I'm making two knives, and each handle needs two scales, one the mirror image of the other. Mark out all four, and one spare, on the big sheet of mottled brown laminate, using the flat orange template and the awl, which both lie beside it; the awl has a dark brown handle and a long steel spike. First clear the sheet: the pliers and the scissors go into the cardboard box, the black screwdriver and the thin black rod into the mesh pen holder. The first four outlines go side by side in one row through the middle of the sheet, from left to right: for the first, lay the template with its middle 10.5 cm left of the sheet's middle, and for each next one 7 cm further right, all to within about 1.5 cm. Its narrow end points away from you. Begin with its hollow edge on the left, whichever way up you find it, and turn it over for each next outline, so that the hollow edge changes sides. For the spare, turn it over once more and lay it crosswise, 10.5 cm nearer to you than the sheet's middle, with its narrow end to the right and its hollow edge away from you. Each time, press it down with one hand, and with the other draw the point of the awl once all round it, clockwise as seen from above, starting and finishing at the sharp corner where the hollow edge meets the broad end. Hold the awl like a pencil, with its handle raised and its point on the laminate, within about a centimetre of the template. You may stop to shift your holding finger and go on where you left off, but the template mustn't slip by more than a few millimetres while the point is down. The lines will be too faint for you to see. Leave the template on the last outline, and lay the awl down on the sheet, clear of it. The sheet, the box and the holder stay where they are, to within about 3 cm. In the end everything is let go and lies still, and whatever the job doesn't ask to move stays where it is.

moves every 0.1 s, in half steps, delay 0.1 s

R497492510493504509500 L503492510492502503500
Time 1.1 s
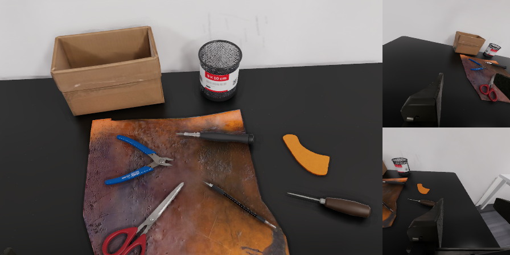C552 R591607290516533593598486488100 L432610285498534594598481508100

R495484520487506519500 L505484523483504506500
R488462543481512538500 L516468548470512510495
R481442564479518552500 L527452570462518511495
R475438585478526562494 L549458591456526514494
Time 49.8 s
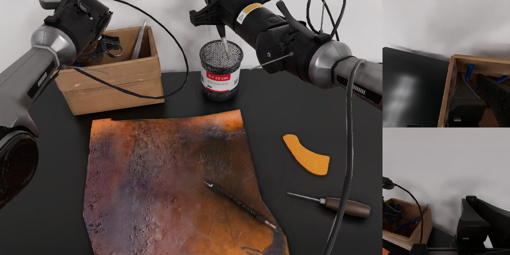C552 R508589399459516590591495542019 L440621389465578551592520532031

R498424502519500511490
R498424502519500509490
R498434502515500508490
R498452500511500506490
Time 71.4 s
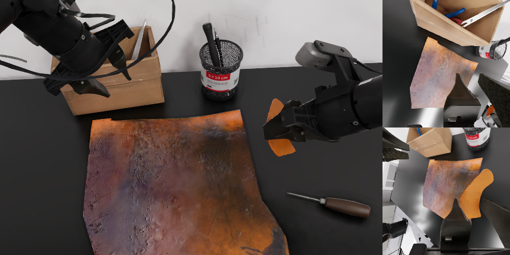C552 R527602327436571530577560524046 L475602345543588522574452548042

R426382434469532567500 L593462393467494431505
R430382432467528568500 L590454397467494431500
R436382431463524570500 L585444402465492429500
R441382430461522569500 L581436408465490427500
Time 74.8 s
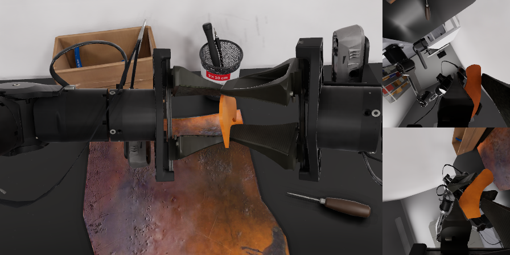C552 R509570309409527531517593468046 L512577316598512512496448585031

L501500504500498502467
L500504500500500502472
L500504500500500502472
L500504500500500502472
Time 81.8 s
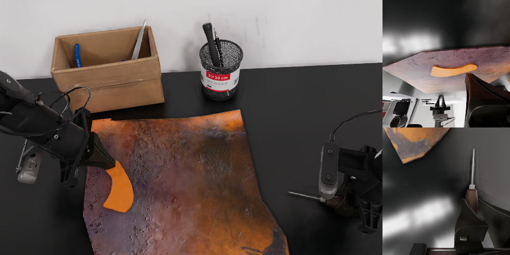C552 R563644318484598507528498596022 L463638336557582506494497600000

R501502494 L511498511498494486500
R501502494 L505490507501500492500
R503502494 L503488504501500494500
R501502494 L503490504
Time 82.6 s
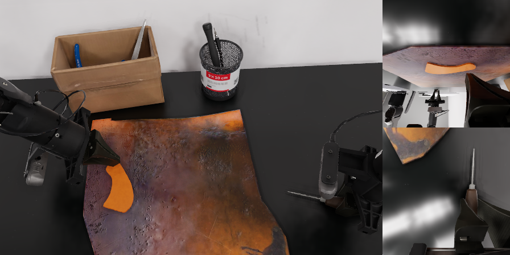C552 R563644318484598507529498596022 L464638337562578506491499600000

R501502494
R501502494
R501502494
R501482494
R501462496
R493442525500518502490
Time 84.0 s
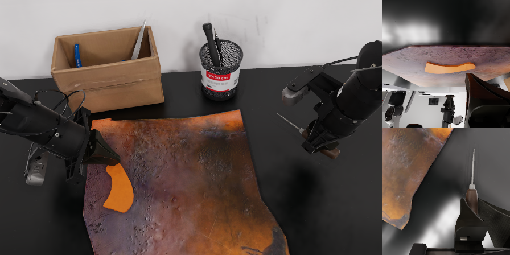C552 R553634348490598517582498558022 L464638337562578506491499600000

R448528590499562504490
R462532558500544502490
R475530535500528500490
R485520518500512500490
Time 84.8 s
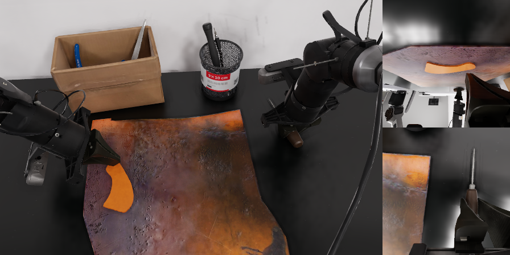C552 R547644358496599516596500530022 L464638337562578506491499600000

R491500511504498501525
R491500511504498501520
R491500507
R491500505
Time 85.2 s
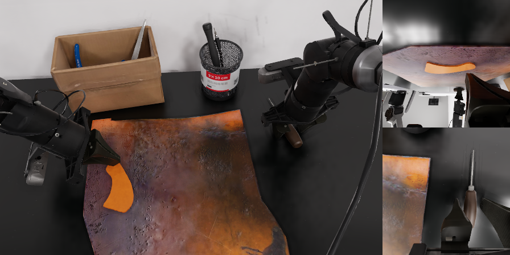C552 R547644359496599517596499530046 L464638337562578506491499600000

R493500505
R496500503
hold
hold
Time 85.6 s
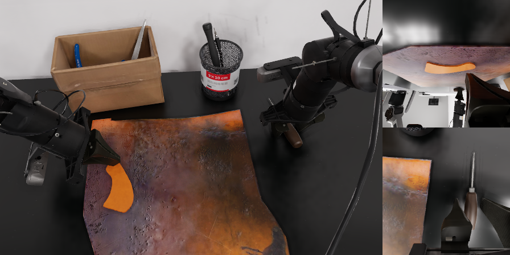C552 R546644359495598517595499530046 L464638337562578506491499600000

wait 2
R500480500
R500460500
R499450510522500505506
R498442518541502511506
R498446528560502516509
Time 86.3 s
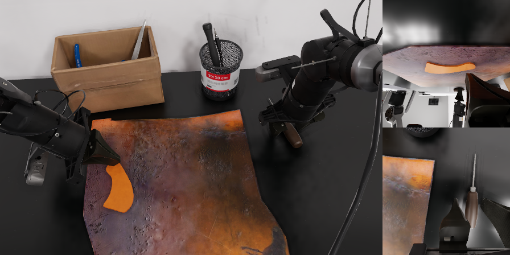C552 R546641359494597523595499531051 L464638337562578506491499600000

R497452538570502519507
R496456530572502522510
R497454524572502522506
R499446510572500524509
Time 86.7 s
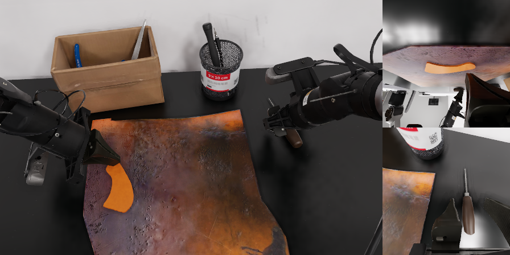C552 R546639362484579559596498529065 L464638337562578506491499600000

R500440498572500522507
R506436485570500521509
R507434475566500523506
R505448476554500519506
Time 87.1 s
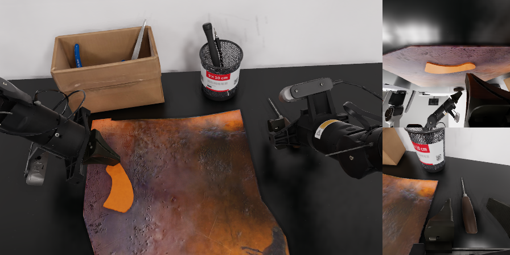C552 R547636359477557579596498529075 L464638337562578506491499600000

R503464480540498515500
R501476490525500509500
R503484496513500506500
R502484502508500503500
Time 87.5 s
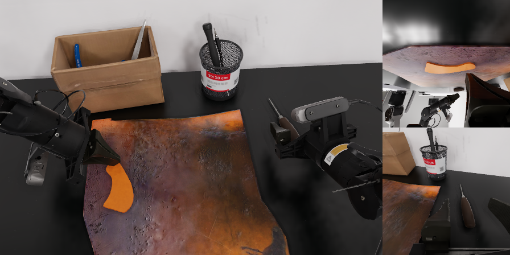C552 R547633356474542587595499530078 L464638337562578506491499600000

R504484503
R504486503
R506488503
R506488503
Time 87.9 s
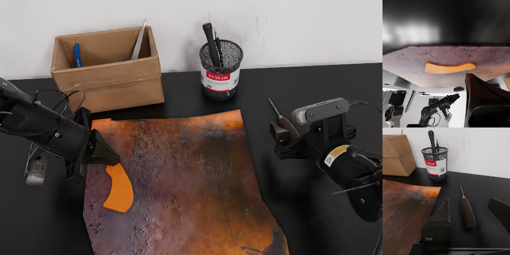C552 R547632356473541587595499530078 L464638337562578506491499600000

R506488503
R504490503
R500490502
R500494502
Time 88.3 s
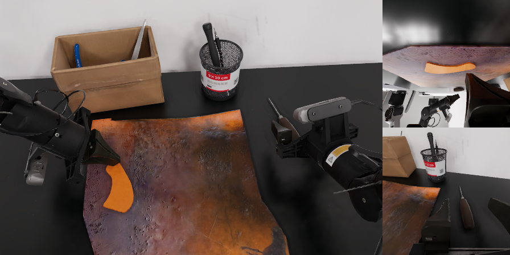C552 R547632356473540588596499530078 L464638337562578506491499600000

hold
hold
hold
R499516506500500500492 L498504500
R496534512500500500492 L498508500
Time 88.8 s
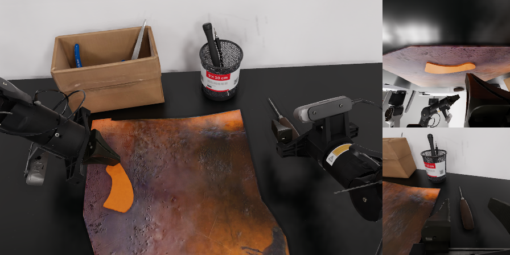C552 R547631356473540588596499530075 L464638337562578506491499600000

R498548516500500500487 L498508500
R496556516498500500491 L498506500
R498554512498500500490 L498512500
R499550508500500500494 L498518502
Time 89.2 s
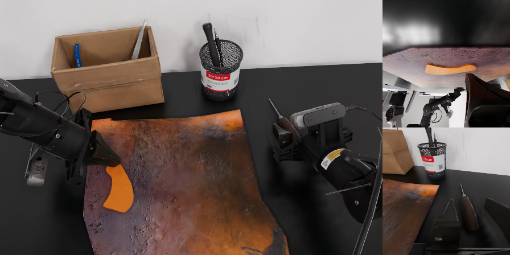C552 R547640358473540588596499530058 L465639337563578506492499600000

R497538506 L494526497
R497526504 L491532495
R497508504 L487532492
R497496504 L485534492
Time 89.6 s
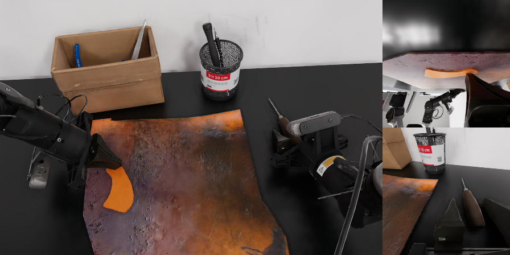C552 R547643358473540588596499530057 L465641337563577506492499600000

R498496502500500500460 L485532490
R498496502500500500460 L487530490
R498500502498500500460 L487532490497498506500
R498502502498500500478 L487532490497498506500
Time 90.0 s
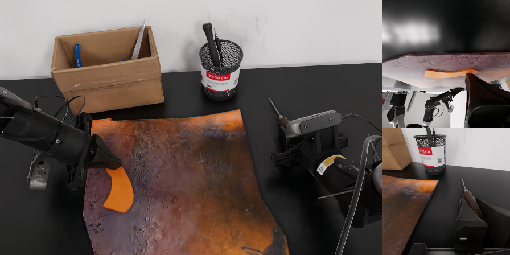C552 R547642359473539588596499530022 L465641337565576507492498600000

R498502502498500500479 L487530490495498505500
R498502502498500500479 L487530490495498505500
L487530490495498505500
L487532490495498505500
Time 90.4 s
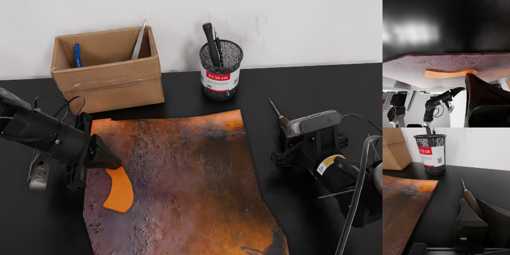C552 R547642359473540588596499530022 L465641337565576507492497600000

L487530490495498505500
L487530490495498505500
L487530490495498505500
L487530490495498505500
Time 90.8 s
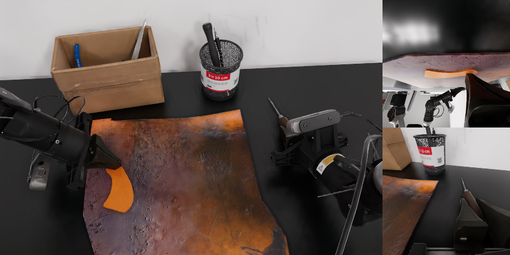C552 R547642359473540588596499530022 L465641337565576507492497600000

L487530490495498505500
L487532490495498505500
L487532490495498505500
L487530490495498505500
L487530490495498505500
R500482498 L483540488495498505500
R500464498 L482548485495498505500
R501432490503498494490 L478556483495498505500
R503410478506496489490 L476562481495498507500
R485406464502486472490 L475570478493498507500
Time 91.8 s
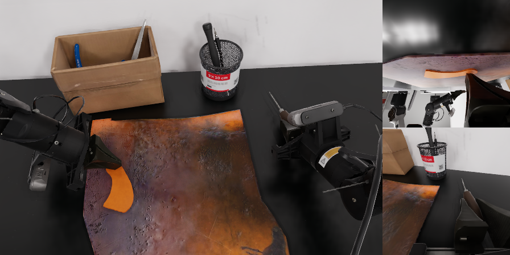C552 R546633358473540588595498531022 L465641337566574508492496600000

R468410453496478455490 L473576478493498509500
R446438451487466444490 L475574478492498511500
R430464448480460441490 L474572480492498513500
R418480449477452443490 L474572482492496515500
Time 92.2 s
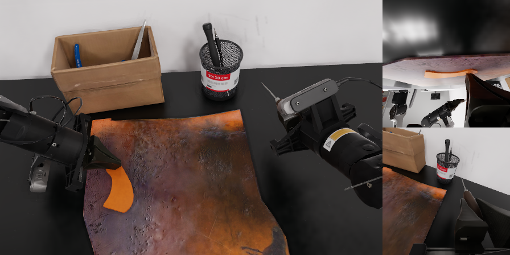C552 R538620351470551581585476547022 L465641337568573509492495600000

R410486448477448448490 L472572482492496515500
R405488443478442455490 L472572482492496515500
R401488439479440459490 L472572482492496515500
R400486434481436463490 L472572482490496515500
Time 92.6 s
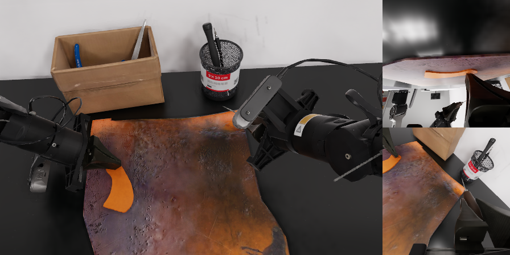C552 R522618342464570562558465574022 L465641337568572509492495600000

R398486430482434465490 L472572482490496515500
R395488428484430470490 L472572482490496515500
R393494425483430474490 L472572480490496515500
R389504427483430478490 L472572480490496515500
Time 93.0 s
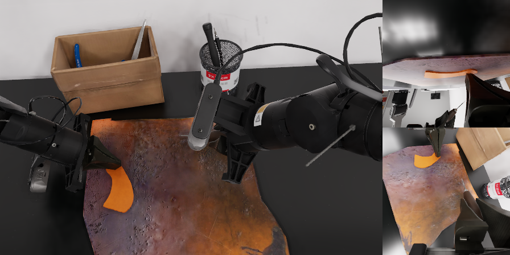C552 R504614331457581540520466592022 L465641337568572509492495600000

R384510428485430480490 L472572480490496515500
R383522442488436484490 L474572482490496515500
R383534454491444489490 L474572482490496515500
R409538474495460493490 L472572482490496515500
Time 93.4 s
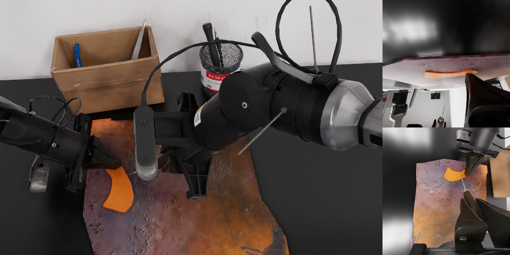C552 R484616321454587517482472594022 L465641337568572509492495600000

R431538487499474496490 L472572480490496515500
R460534495498488498490 L472572480490496515500
R478530499 L472572480490496515500
R488528498500498500490 L472572482490496515500
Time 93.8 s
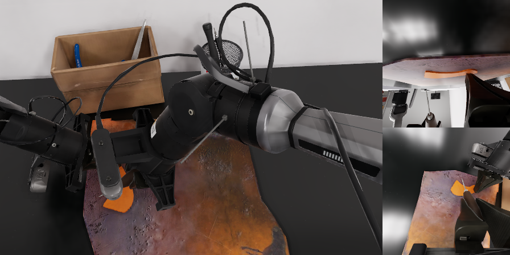C552 R475621319454588511471474592022 L465641337568572509492495600000

R490526499 L474572482490496515500
R492520501 L474572480490496515500
R494520501500498502490 L472572480490496515500
R496516501 L472572480490496515500
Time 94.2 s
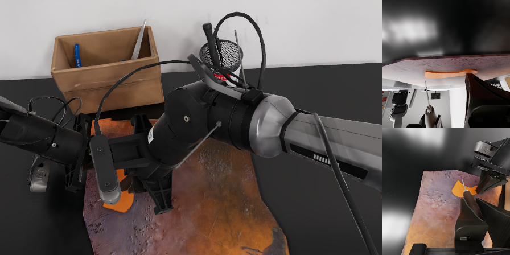C552 R475623319454588511471473592022 L465641337568572509492495600000

R496514501 L472572482490496515500
R498510502 L472572482490496515500
R497508504 L472572482490496515500
R499508504 L474572480490496515500
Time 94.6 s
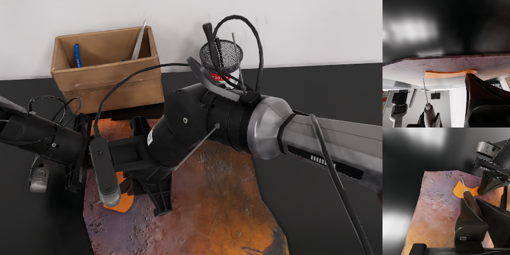C552 R474624318454588510470474592022 L465641337568572509492495600000

R499508504 L474572480490496515500
R499508504 L472572480490496515500
R500506502 L472572482490496515500
R500504500 L472572480490496515500
L472572480490496515500
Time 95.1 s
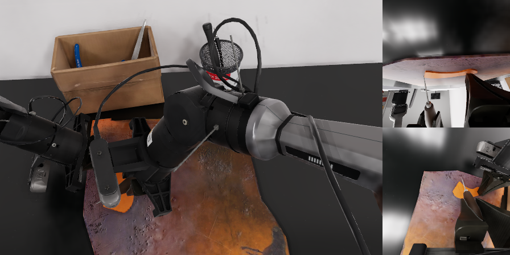C552 R474625319453588510470473592022 L465641337568572509492495600000

L472572480490496515500
L474572482490496515500
R504508501500502498490 L474572482490496515500
R508514501501504496490 L472572482490496515500
R510516501503504494490 L472572480490496515500
R508516499503502496490 L472572480490496515500
R505514495 L472572480490496515500
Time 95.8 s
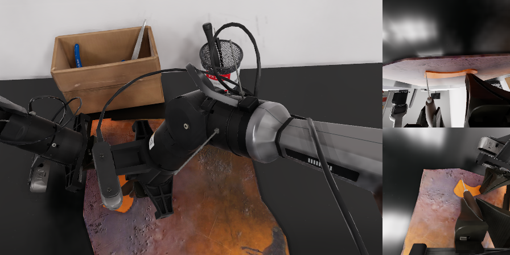C552 R475627319455589511471473592022 L465641337568572509492495600000

R504508503 L472572480490496515500
R507504509498502498490 L472572482490496515500
R510502515499502496490 L474572482490496515500
R508502513 L474572482490496515500
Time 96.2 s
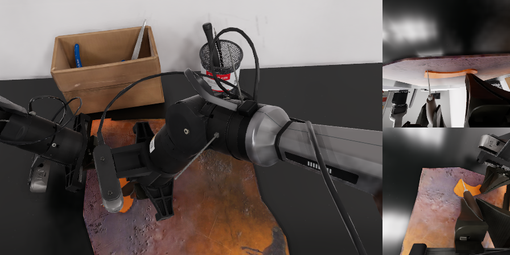C552 R475627319454588512471472592022 L465641337568572509492495600000

R514502518499502494490 L472572480490496515500
R515502522501504494490 L472572480490496515500
R519502525501504494490 L472572480490496515500
R523500523501504494490 L472572480490496515500
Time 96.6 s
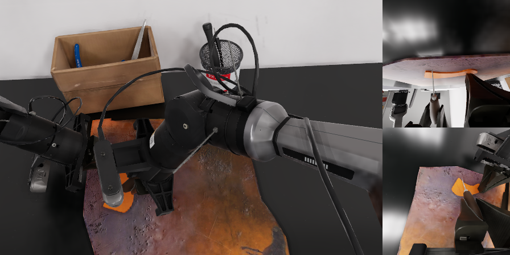C552 R475627321455588513472472592022 L465641337568572509492495600000

R523502523501504494490 L472572482490496515500
R523504523501504494490 L474572482490496515500
R521506525501504494490 L474572482490496515500
R521506527501504494490 L472572480490496515500
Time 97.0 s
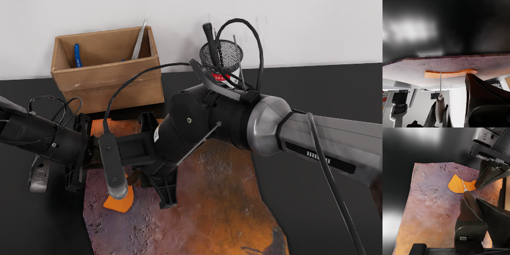C552 R477627324456588515473471592022 L465641337568572509492495600000

R518506529501504494490 L472572480490496515500
R518506529499504494490 L472572480490496515500
R517506526499504494490 L472572480490496515500
R515506526499504494490 L472572482490496515500
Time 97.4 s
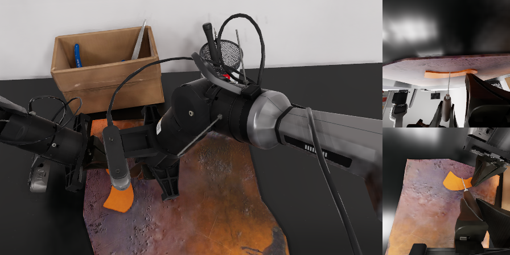C552 R478627328457589517475470592022 L465641337568572509492495600000

R511504526501504494490 L472572482490496515500
R511504526501504494490 L472572482490496515500
R512504520499504494490 L474572480490496515500
R508504513499504496490 L474572480490496515500
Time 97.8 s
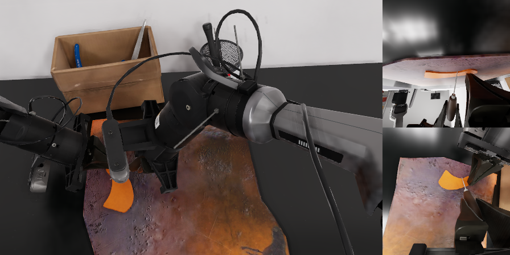C552 R477627331457589518475470592022 L465641337568572509492495600000

R503504508 L472572480490496515500
R499504506 L472572480490496515500
R497504504501500496490 L472572482490496515500
R498506500500498498490 L472572482490496515500
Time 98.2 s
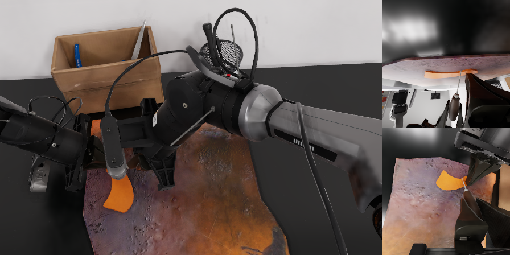C552 R476628332458589518476470592022 L465641337568572509492495600000

R500506498 L472572482490496515500
R500506498 L474572480490496515500
R502506498 L474572480490496515500
R502506498 L472572480490496515500
R502506498 L472572482490496515500
R502506498 L472572482490496515500
R502506498 L472572480490496515500
R502506500 L472572480490496515500
R502504500 L474572480490496515500
R502504500 L474572480490496515500
R502504498 L472572482490496515500
R502504498 L472572482490496515500
R502504498 L472572482490496515500
R502504498 L472572480490496515500
R502504498 L472572480490496515500
L474572480490496515500
L474572480490496515500
L472572482490496515500
R502482498 L472572482490496515500
R502462498 L472572482490496515500
R500464498 L472572480490496515500
R498468500 L472572480490496515500
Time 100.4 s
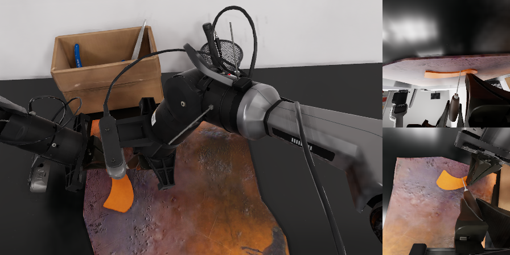C552 R477627331460590516474472592022 L465641337568572509492495600000

R495472505 L489524492490496515500
R495472505503502504490 L503474504490496515500
R495472507503502504490 L502466502490496515500
R495472507503502506490 L500456500494498511500
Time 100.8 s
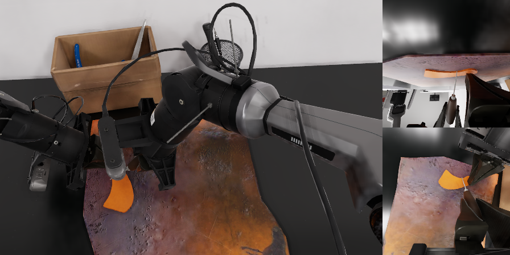C552 R477627331460590516473472592022 L464640337564577507491499600000

R501480504501500510490 L490448499
R510488503500498512490 L483444494
R510492503501498510490 L485452476500506502500
R503494506503500508490 L489462460502512502500
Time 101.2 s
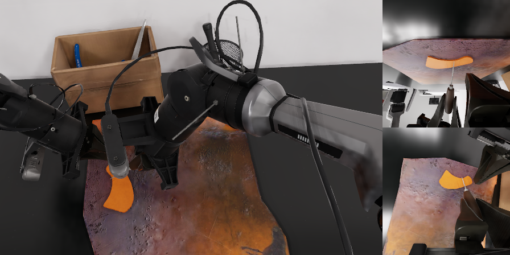C552 R478626330458589514473473592022 L464632337563578506492498600000

R497490508503500506490 L498480439504518503500
R497488508503502506490 L508498420504524503500
R497488508503502504490 L517516430504522503500
R497488508 L523528449504518503500
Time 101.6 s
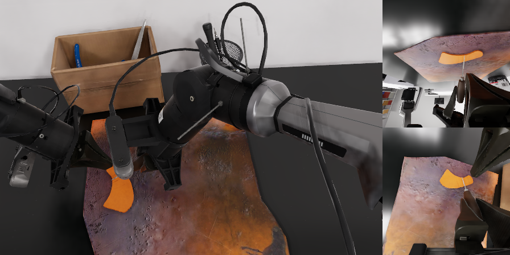C552 R478626330456589515474472592022 L465631326563578500503497600000

R499490506 L522534475504510503500
R499494504 L519536490
L512536498
L506538499
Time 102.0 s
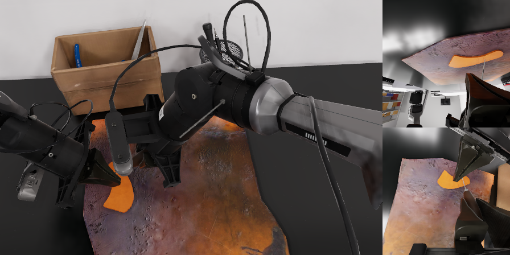C552 R478625331455588516475470592022 L468636324562578499507496600000

L502532498
L500526498
L501522496
L501520496
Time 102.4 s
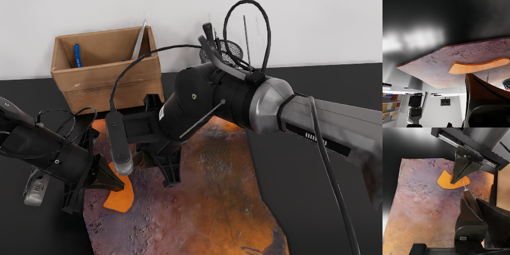C552 R478625331455588516475470592022 L468639324562578500506495600000

L495530493
L489538489
L482548485
L476560483
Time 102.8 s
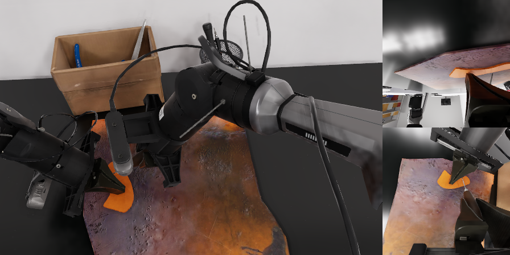C552 R478625331455588516475470592022 L468641324564577500507494600000

L473568478
L469578476495500507500
L471574478492498511500
L470572482494498515500
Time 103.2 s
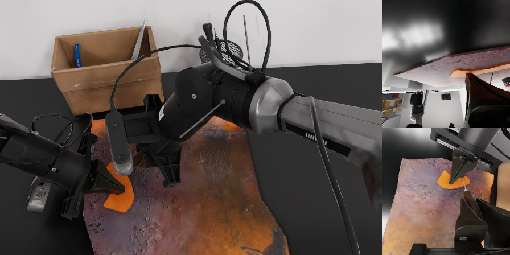C552 R478625331455588516475470592022 L468641324569572502507491599000

L470572482494498517500
L470572482492498517500
L470572482492498517500
L470572482492498517500
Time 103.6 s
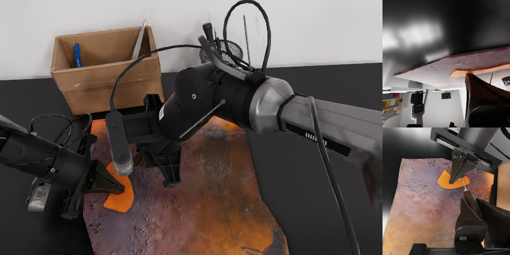C552 R478625331456588516475470592022 L468641324569572502507491599000

L470572482491498519500
L470572482491498519500
R498508498 L470572482491496519500
R495514495498498500490 L470572480491496519500
R493520493 L470572482491498519500
R489524491496498497490 L470572482491498519500
R489532489 L470572482491498519500
R491532491 L470572482491496519500
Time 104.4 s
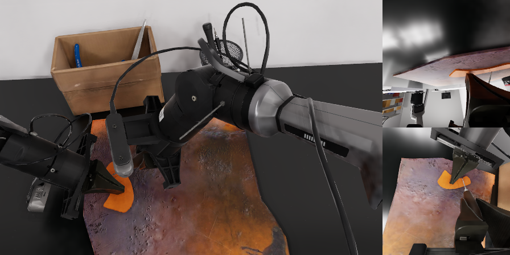C552 R478627331456588515474471592022 L468641324569572502507491599000

R493526491 L470572482491496519500
R497524492 L470572482491498519500
R502522498 L470572482491498519500
R507520507497502496490 L470572482491498519500
